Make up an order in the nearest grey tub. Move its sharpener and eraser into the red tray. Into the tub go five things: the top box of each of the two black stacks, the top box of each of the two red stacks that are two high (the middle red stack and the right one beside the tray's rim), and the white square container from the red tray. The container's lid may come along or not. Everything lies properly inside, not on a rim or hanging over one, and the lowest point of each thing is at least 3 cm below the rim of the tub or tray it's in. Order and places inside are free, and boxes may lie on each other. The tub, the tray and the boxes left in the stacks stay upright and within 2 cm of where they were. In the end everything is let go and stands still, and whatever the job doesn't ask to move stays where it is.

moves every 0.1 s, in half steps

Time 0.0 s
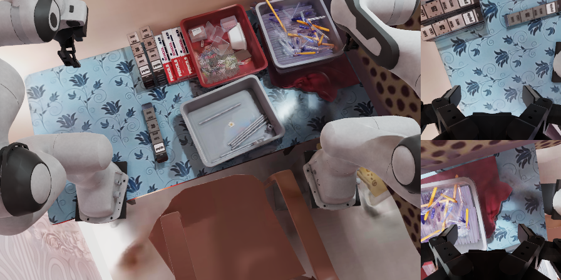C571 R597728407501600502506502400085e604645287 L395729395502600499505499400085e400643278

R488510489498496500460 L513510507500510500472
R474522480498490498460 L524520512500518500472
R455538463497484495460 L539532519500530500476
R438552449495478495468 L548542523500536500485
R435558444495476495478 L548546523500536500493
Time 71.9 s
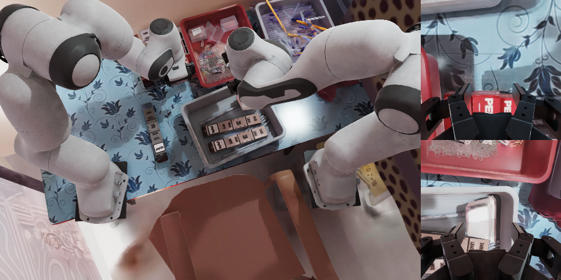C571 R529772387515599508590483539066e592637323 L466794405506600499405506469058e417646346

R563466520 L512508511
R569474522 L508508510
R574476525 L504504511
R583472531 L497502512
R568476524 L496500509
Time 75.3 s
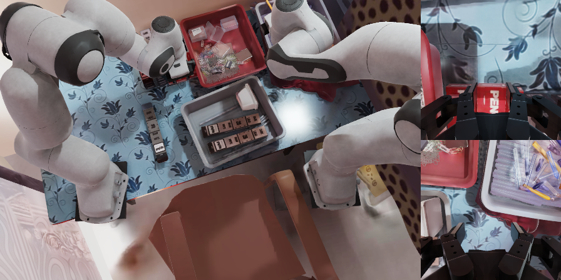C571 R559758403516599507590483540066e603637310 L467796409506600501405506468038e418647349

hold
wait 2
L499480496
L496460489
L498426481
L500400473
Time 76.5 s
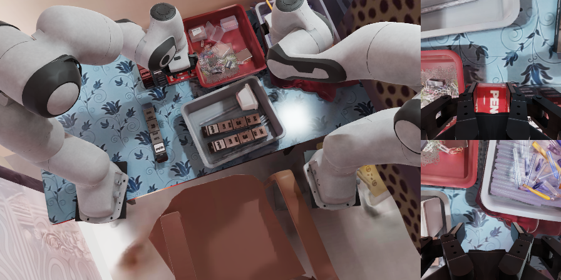C571 R559758403516598507590483540066e602637310 L470775402506600500403506475038e412639330

L509492441504554501490
L514500438504556501490
L518502438504558501490
L518502438504558499490
L520500439504558499490
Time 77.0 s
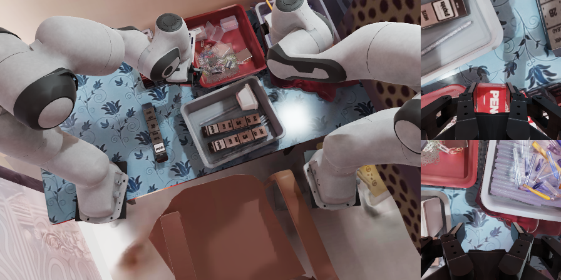C571 R559758403516598507590483540066e602637310 L474774392505600499400505507038e411638325

L520500439504558499490
L520500441504558499490
L520500441504558499490
L518500440504558499490
L517500442506558499490
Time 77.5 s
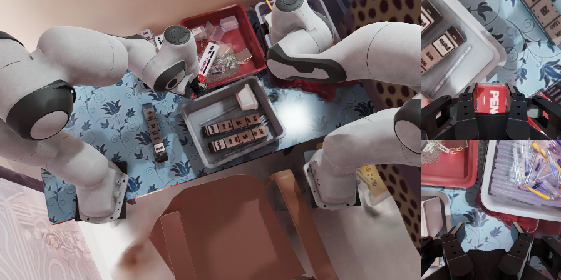C571 R559758403516598507590483540066e602637310 L478774382504600499409504540038e411637321

L517500442506558499490
L519500443506558499490
L519500443506558499490
L519500443504558499490
L519500445505558497490
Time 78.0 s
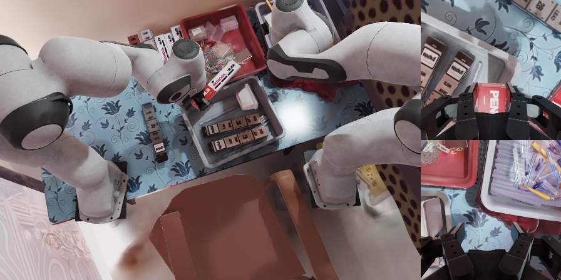C571 R559758403516598507590483540066e602637310 L483774372502600499427502568038e411637317

L519500445505558497490
L519500445505558497490
L519502445507558497490
L518504447507558497490
L517510453507558497490
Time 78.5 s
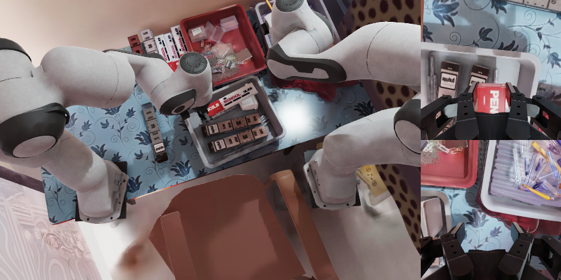C571 R559758403516598507590483540066e602637310 L487775362502600499454502589038e411637315

L513516460507560497490
L510542465507546497490
L506560473505532497490
L504562480505520497490
L503566486503514497490
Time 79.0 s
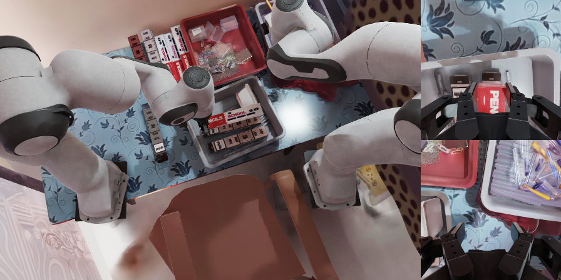C571 R559758403516598507590483540066e602637310 L488780356501600500473500596038e414637317

L504562493503510497490
L505556497503506497490
L504550499
L503544503
L503538503
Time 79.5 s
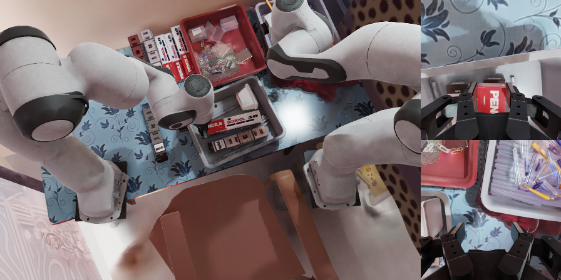C571 R559758403516598507590483540066e602637310 L488788355501600500475500597038e419639323

L505534503
L505532503
L505530503
L508530502
L508524502501502494490
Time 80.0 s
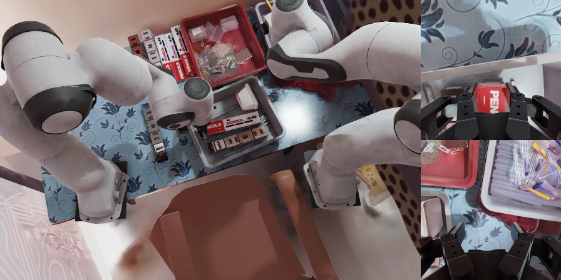C571 R559758403516598507590483540066e602637310 L487792355500600501475499597038e421640327

L510518500501502494490
L511514498501502494490
L511510498501504494490
L510510500501504494490
L510510500501504496490
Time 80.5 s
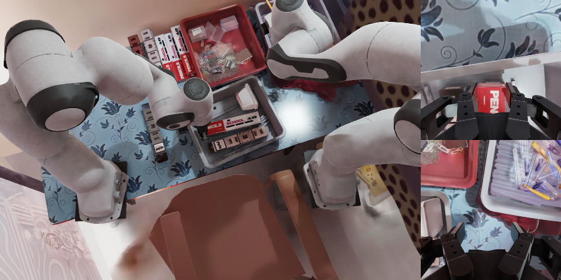C571 R559758403516598507590483540066e602637310 L488793355502600501475499597038e422641328

L506510499
L504508499
L504504499
hold
hold
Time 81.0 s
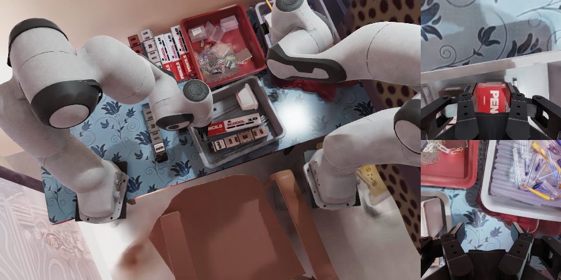C571 R559758403516598507590483540066e602637310 L488794355503600501476500597038e423642330

L502496502
hold
hold
hold
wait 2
L498500500500500500514
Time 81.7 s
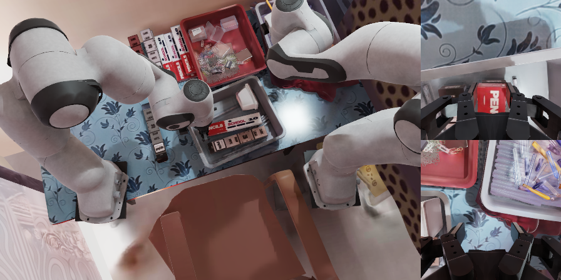C571 R559758403516598507590483540066e602637310 L489794355503600501476500597038e423642330

L498500500500500500513
L498500500500500500513
L498500500500500500507
hold
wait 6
L498480500
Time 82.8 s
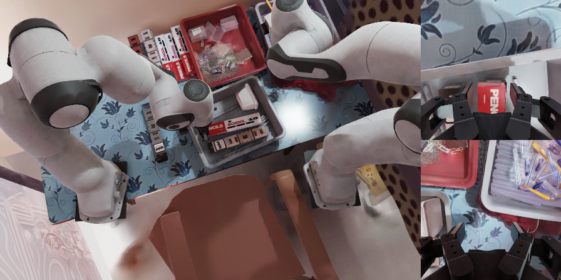C571 R559758403516598507590483540066e602637310 L489794355503600501476500597052e423641329

L496458499
L494422501
L489392504
L485394513502496498500
L481408522503488497500
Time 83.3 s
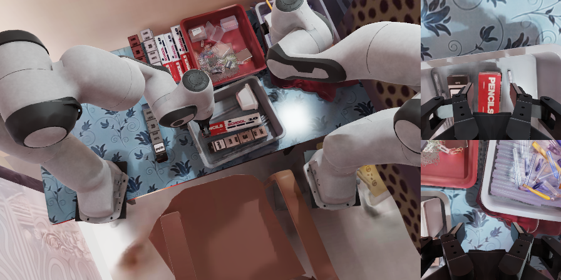C571 R559758403516599507590483540066e602637310 L489782357504600501472500596052e416638319

L475438527502474492500
L471464528500464490500
L466484533498458489500
L466492540499452487500
L469496544501450486500
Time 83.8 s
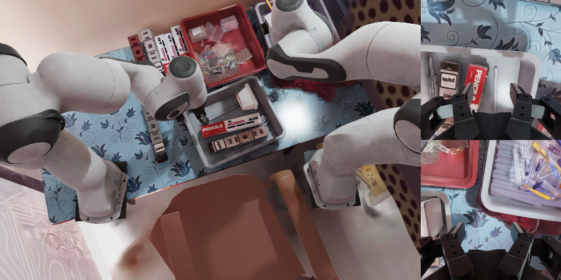C571 R559758403516599507590483540066e602637310 L486775364509600502451503587052e409636313

L473498547501448486500
L475498546501448486500
L475498546502448484500
L477498548502448484500
L475500548502448484500
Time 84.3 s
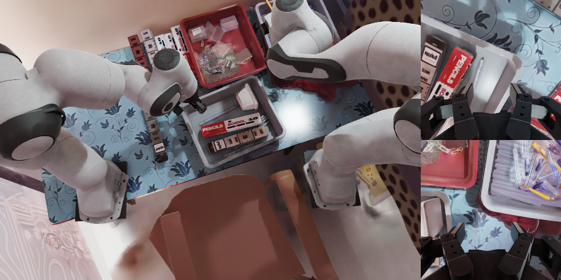C571 R559758403516599507590483540066e602637310 L482775373517598506426508567052e409636313

L475500548501448486500
L477502548501448486500
L477502548501448486500
L479504548501448486500
L478506550499446485500
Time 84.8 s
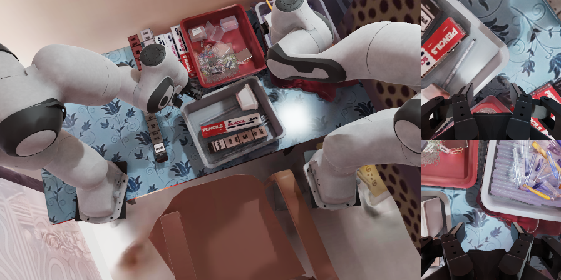C571 R559758403516599507590483540066e602637310 L477774383522597513410515540052e409636315

L478508550499446485500
L478510550499448485500
L478510550499448485500
L480510551499448485500
L480508553499448485500
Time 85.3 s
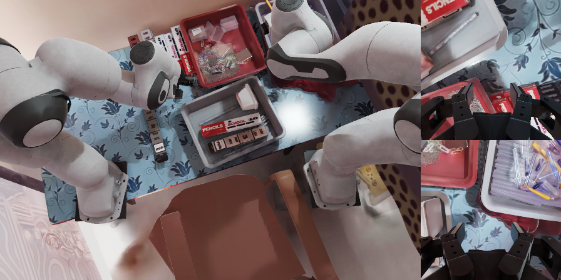C571 R559758403516599507590483540066e602637310 L473774392526594521403524509052e410637318

L485510546499454487500
L491510539498462489500
L496510534500468492500
L499510531500470492500
L500510527499476494500
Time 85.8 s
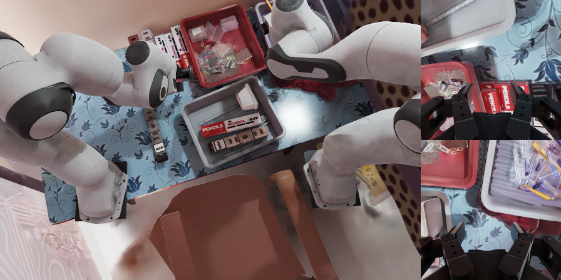C571 R559758403516599507590483540066e602637310 L470774397526593527405530488052e411637321

L501512523499480494500
L502512519499484496500
L504512519501486496500
L504514517501488496500
L505514515501486496500
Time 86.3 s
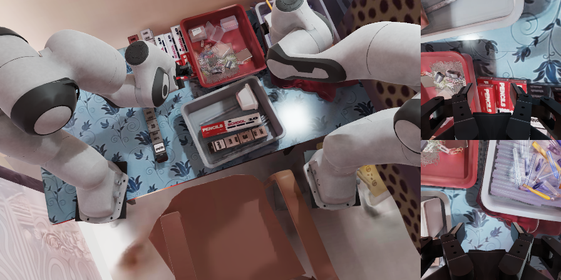C571 R559758403516599507590483540066e602637310 L469775400526592529408532478052e413638324

L507514514501488496500
L509514512500490498500
L510516510
L510520509
L510522509
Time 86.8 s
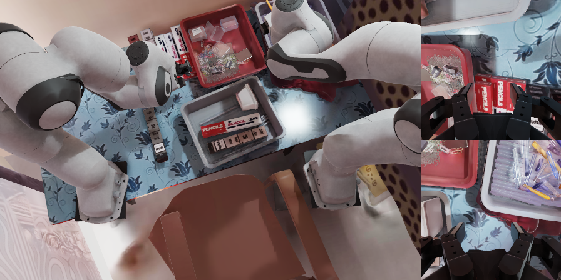C571 R559758403516599507590483540066e602637310 L469777402525592530410533473052e414639326

L510524509
L510524510
L508524512
L507524514
L507524514
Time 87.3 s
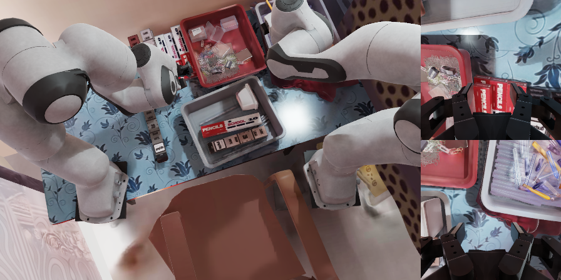C571 R559758403516599507590483540066e602637310 L469779402525592530410533472052e416640330

L508520512
L506516510
L506512508
L507508506
L507506506
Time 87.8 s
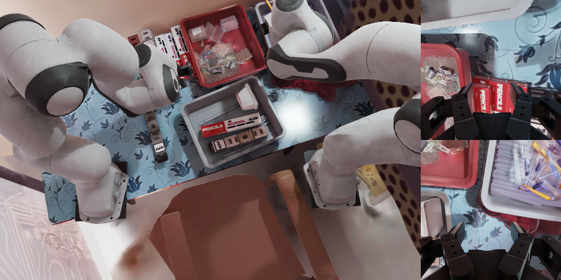C571 R559758403516599507590483540066e602637310 L469781403525592530410533472052e417641333

L507506504
L505506503
L503506503
L502504502
hold
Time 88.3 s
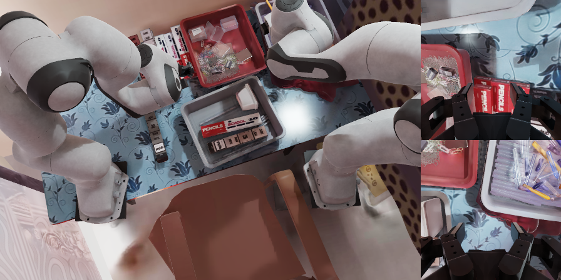C571 R559758403516599507590483540066e602637310 L470782403525592530410533473052e417641336

hold
hold
hold
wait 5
L505512505500500500460
L512526511500500500460
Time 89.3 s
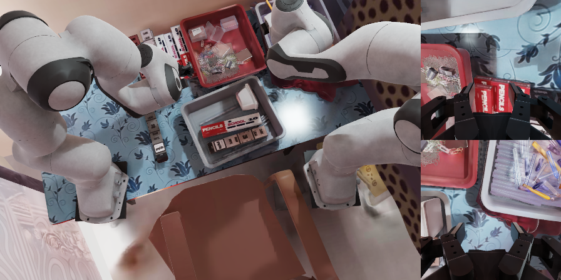C571 R559758403516599507590483540066e602637310 L470782403525592530410533473048e417642336

L521542517500500500460e499534586
L528556523498500500461
L531564526498500498470
L531566526497500497479
L528562523498502498488e509552586
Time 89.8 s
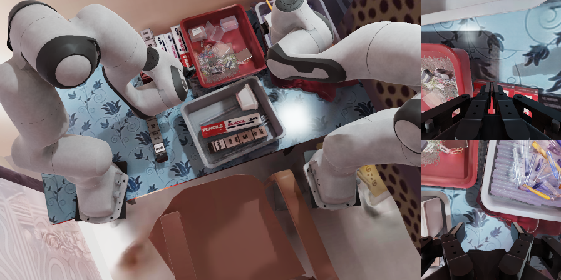C571 R559758403516599507590483540066e602637310 L473789406525592531410533473002e417648350

L524556522e513546571
L517540516
L512526509
L510514510
L506508518
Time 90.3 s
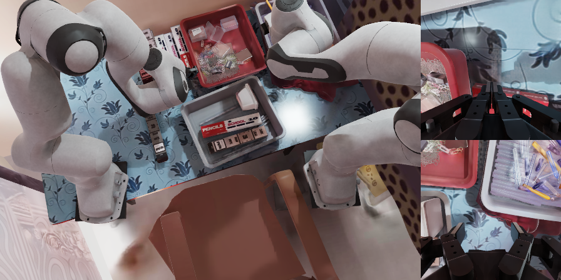C571 R559758403516599507590483540066e602637310 L475794409525592531409534474001e418652358

L501506523
L496506528
L496506528
L496508526
L500508516
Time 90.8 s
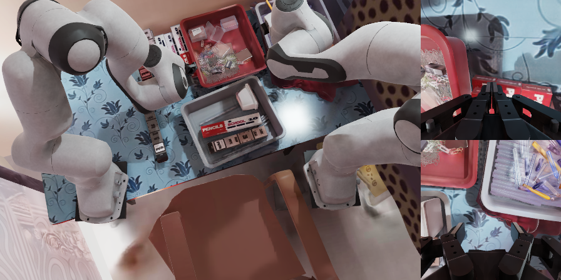C571 R559758403516599507590483540066e602637310 L474794413525591532410534473001e418653358

L500506516
L498506516
L498504516
L499496514
L499488514
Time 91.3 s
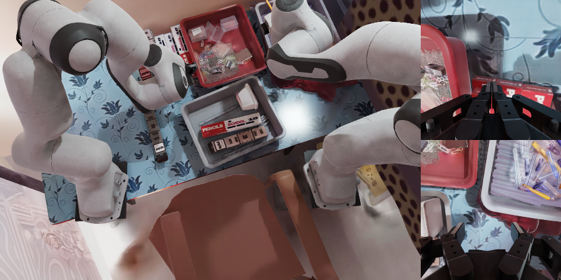C571 R559758403516599507590483540066e602637310 L474795413525592531410534473001e419653357

L489484512497502503499
L479480510494502507499
L468478505493502511499
L458476503493502513499
L453474500495502513499
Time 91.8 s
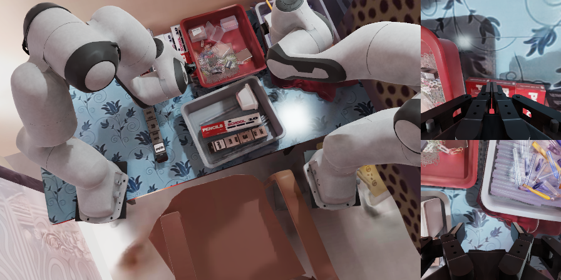C571 R559758403516599507590483540066e602637310 L472795412521595525407527475001e427650348

L447474498493500513499
L441476497493500515499
L435478496493500515499
L447480498496496509499
L462482504499494504499
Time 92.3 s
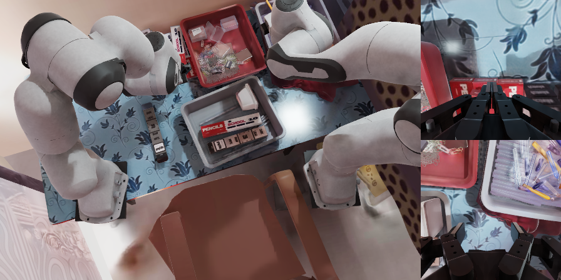C571 R559758403516599507590483540066e602637310 L465794410513597519404517477001e430647339

L478486497502494500499
L488488491
L493490486
L493490486
L496492481
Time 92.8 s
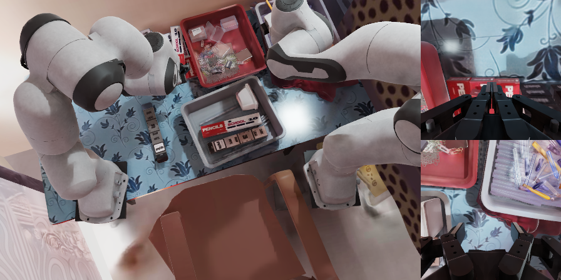C571 R559758403516599507590483540066e602637310 L464794410512597519404516477001e430647338

L498494475
L499496469
L500498465
L500498465
L499498467
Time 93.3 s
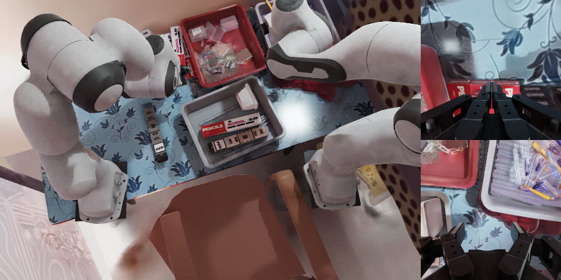C571 R559758403516599507590483540066e602637310 L465794409512597520404516477001e430647338

L498496473
L498496475
L497494477
L497494477
L497494479
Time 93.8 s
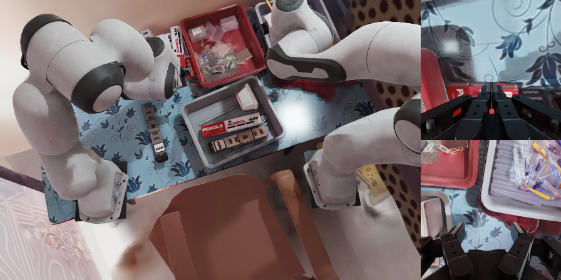C571 R559758403516599507590483540066e602637310 L464794407512597520404516476001e430646337

L498494483
L500496490
L501498496
hold
hold
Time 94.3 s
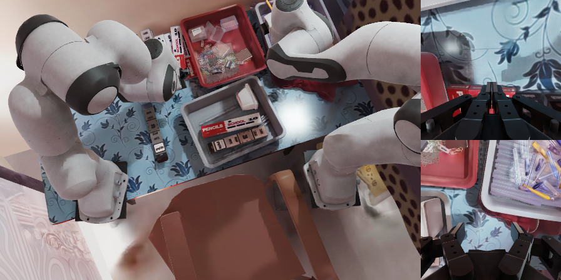C571 R559758403516599507590483540066e602637310 L464793405512597520405517475001e428645336

L501502504
L501502504
L501502504
L501502504
L501502504
L501502504
L501502504
L502482502495502503499
L502462502493504503499
L501442513487506505524
L501430521481508504524
L499442541479508503520
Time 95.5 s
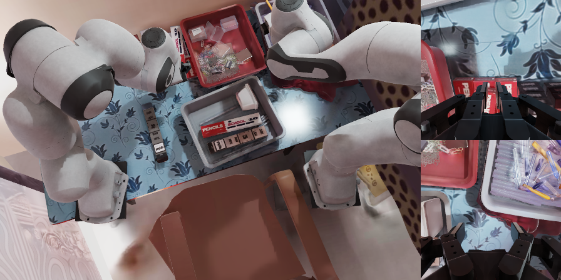C571 R559758403516599507590483540066e602637310 L465788408510598517404514477013e426643332

L495462556481506504512
L494482546485506505500
L491496547488508508528
L487506548488510508528
L487510550490510508525
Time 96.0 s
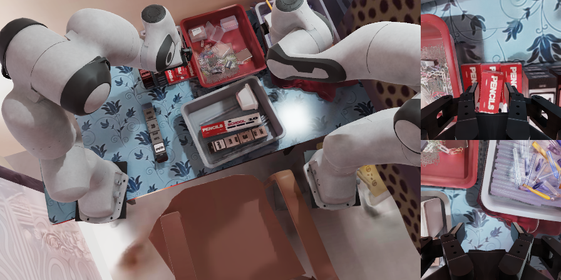C571 R559758403516599507590483540066e602637310 L465782415510599509403512477036e424643333

L487512546490508508516
L493512539490508506508
L497512530491508504500
L498510526491506504500
L496510526491506502500
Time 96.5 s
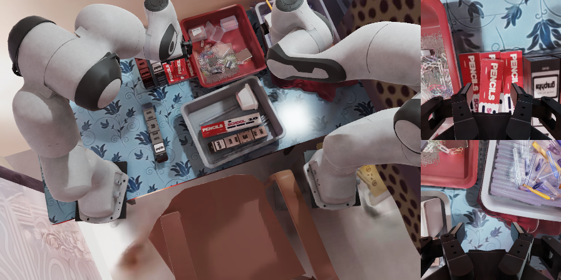C571 R559758403516599507590483540066e602637310 L465783422507600506403508479053e428645337

L496508526491506502500
L494508525491506502500
L494508519493506503500
L495508513494506501500
L496508507494506501500
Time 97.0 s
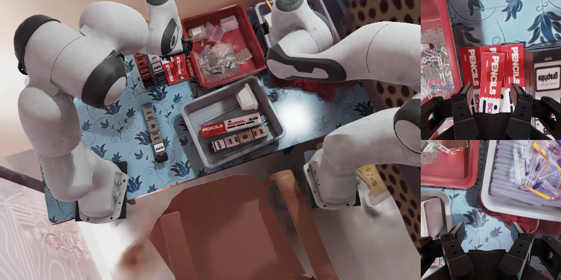C571 R559758403516599507590483540066e602637310 L464783425506600504402507479053e430647338

L495508503494506501500
L495506503494504501500
L495506503494504501500
L495506505
L497504505
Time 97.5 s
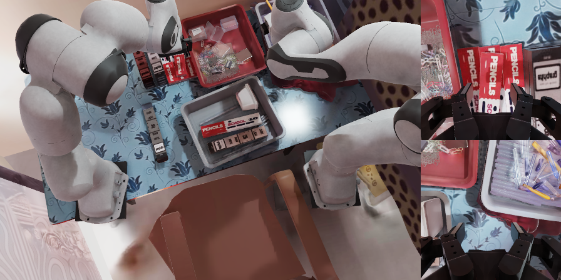C571 R559758403516599507590483540066e602637310 L464783426506600502402507481053e430647339

hold
hold
hold
hold
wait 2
L501512496
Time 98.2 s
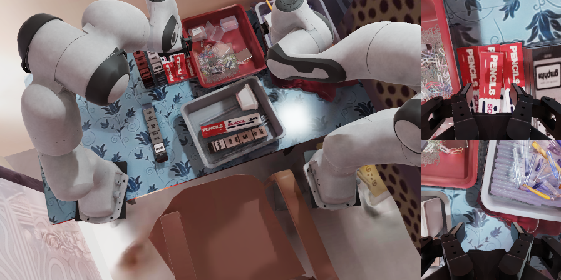C571 R559758403516599507590483540066e602637310 L464784426506600501402506481053e431648340

L503526495
L503536495
L502542498
L501538504
L500530510506500499500
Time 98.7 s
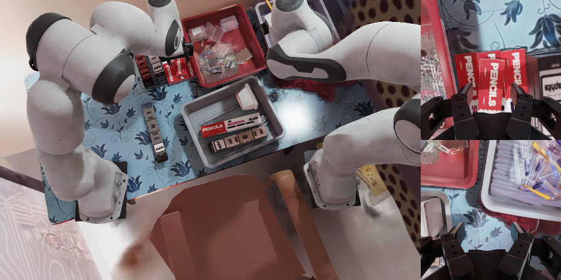C571 R559758403516599507590483540066e602637310 L465789424507600499402506481053e434650342

L499524512506500499500
L499520512506500499500
L499518512506502501500
L501518513506502501500
L501518513506500501500
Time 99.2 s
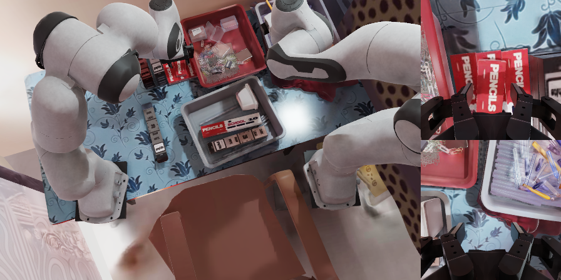C571 R559758403516599507590483540066e602637310 L465793424507600499402506481053e436652343

L501518513506500499500
L499514512506500499500
L497508512506500499500
L498504510506500501495
L498502510506500501495
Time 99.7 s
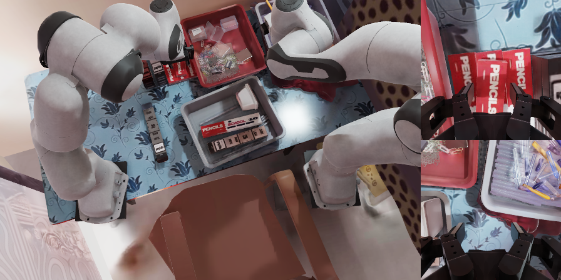C571 R559758403516599507590483540066e602637310 L465795424507600499402506481049e437653344

L500500510506500501500
L500500510506500501500
L498500508
L499502504
hold
